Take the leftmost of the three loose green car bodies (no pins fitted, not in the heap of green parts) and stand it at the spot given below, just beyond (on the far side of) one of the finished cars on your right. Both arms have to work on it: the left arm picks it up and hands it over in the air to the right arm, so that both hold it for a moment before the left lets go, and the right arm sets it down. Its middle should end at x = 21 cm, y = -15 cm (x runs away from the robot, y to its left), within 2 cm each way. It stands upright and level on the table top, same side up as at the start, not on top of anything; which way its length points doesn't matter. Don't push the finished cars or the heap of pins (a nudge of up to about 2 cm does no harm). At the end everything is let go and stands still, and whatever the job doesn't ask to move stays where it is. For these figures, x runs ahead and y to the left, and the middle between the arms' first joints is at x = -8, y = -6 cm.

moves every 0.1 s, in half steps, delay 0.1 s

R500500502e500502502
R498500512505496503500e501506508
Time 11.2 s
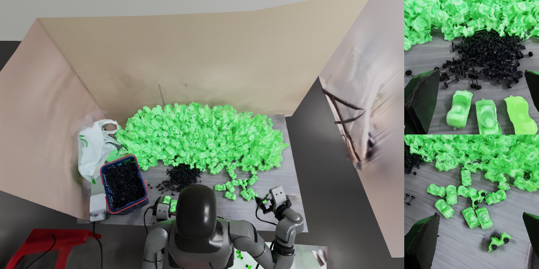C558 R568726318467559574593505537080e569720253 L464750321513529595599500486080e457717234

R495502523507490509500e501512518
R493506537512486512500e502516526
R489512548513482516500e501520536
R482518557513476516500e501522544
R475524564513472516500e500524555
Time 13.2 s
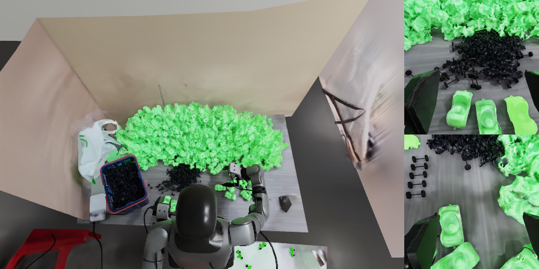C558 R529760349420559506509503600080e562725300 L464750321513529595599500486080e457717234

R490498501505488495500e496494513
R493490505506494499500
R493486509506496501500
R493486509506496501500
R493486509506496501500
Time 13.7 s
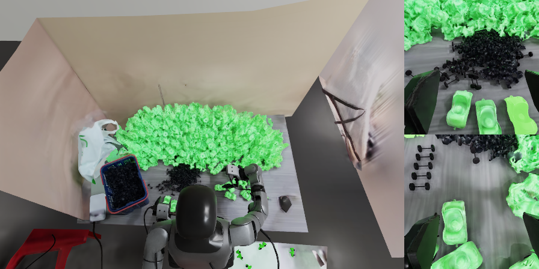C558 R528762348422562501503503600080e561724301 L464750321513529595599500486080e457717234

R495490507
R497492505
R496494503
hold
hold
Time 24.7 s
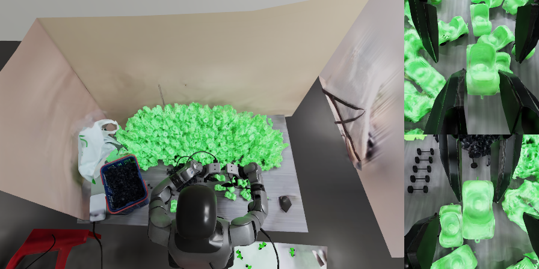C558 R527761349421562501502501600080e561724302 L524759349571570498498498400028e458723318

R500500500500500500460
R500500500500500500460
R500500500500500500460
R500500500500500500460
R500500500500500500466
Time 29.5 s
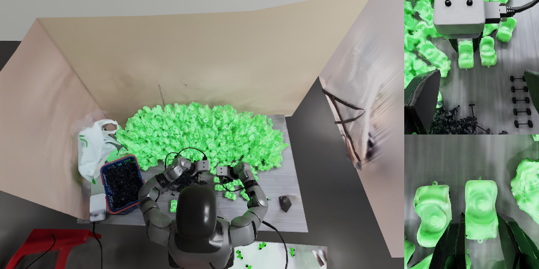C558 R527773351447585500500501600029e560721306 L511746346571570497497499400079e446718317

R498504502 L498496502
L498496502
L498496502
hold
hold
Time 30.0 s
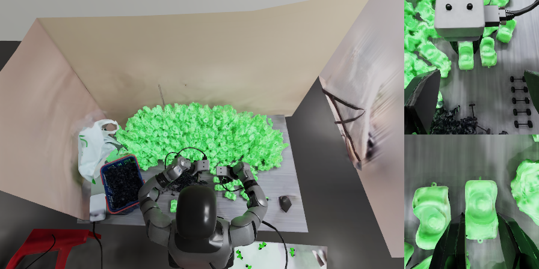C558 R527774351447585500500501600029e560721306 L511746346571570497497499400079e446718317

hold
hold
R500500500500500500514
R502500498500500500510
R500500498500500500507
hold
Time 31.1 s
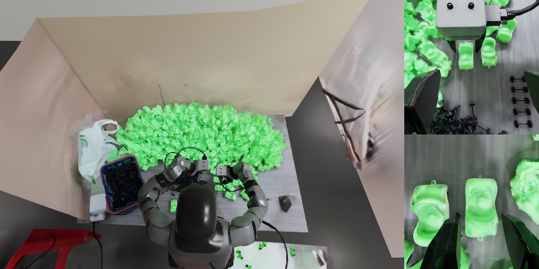C558 R528771351449586500500500600038e562719306 L511746346571570497497499400079e446718317

R516420500
R527416502500500502522
R531420503501500504522
R521448503501500504512
R507474503e512480500
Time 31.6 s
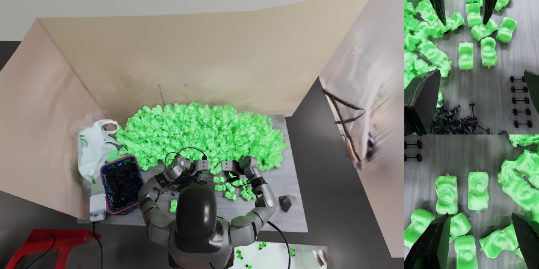C558 R534758350449586499500501600059e567714305 L511746346571570497497499400079e446718317

R499488504e507488503
R500494502
hold
R501496504
R501496504
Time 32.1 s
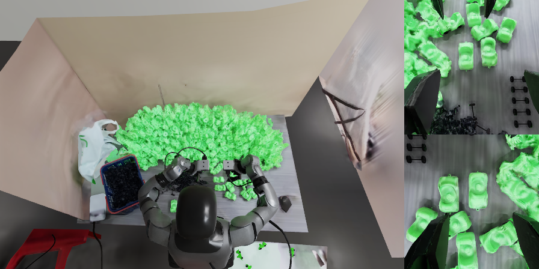C558 R534756350448585499500501600060e568712305 L511746346571570497497499400079e446718317

R501496504
R502498502
hold
hold
hold
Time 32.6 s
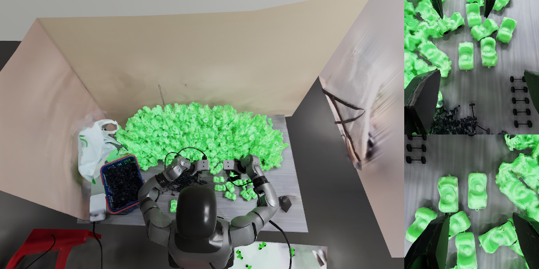C558 R534755351448585499500501600060e568712305 L511746346571570497497499400079e446718317

hold
hold
hold
hold
hold
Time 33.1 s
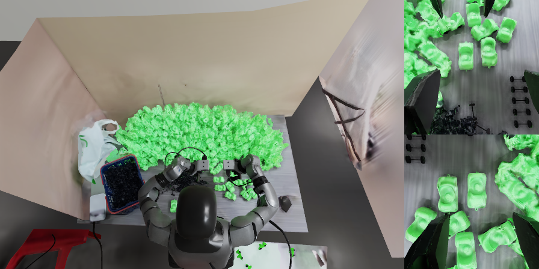C558 R534755351448585499500501600060e568712305 L511746346571570497497499400079e446718317

done
